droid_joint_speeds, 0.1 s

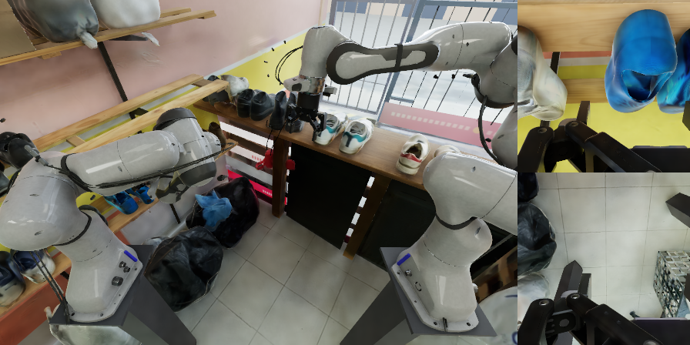R joints 136 -62 -83 -121 -53 101 -71, 398 -140 231, -15 8 -99, -57 -82 2, 89. L joints -67 80 45 -122 -144 174 39, 479 601 -89, 40 53 -74, -80 60 0, 88. Camera -331 -22 720, 74 5 -67, 3 -100 -4

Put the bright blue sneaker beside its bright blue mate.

[0.00, 0.00, 0.00, 0.00, 0.00, 0.00, 0.00, 0.00, 0.06, -0.14, -0.06, 0.08, 0.07, 0.17, 0.01, 0.00]
